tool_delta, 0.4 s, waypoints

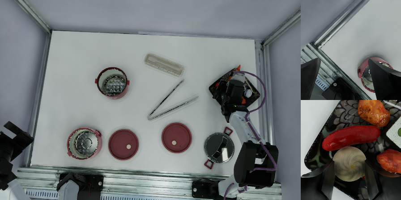R 362 983 246, 20 75 63, 95 0 -31, 50. L -489 753 2, -43 77 47, 73 0 68, 89. Camera 1009, 0 98 21, 100 0 0

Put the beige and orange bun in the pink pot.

R503501492499498500459 L500500500500500500501
